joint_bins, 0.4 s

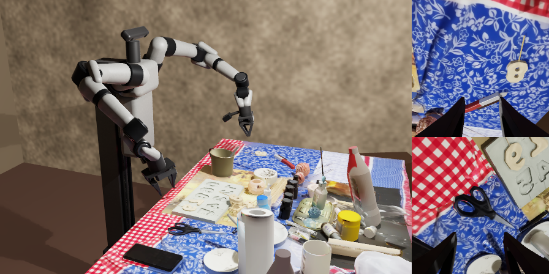R joints -19 105 -31 -101 -36 -52 -18, 321 -449 155, 20 24 -95, 63 71 31, 48. L joints -60 62 -65 -97 -50 -42 -51, 440 242 139, 17 3 -98, -19 98 0, 34. Camera 883 -1672 832, -30 89 -34, 95 32 0

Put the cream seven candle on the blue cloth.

128 128 128 128 128 128 128 142 113 109 109 78 158 180 81 102
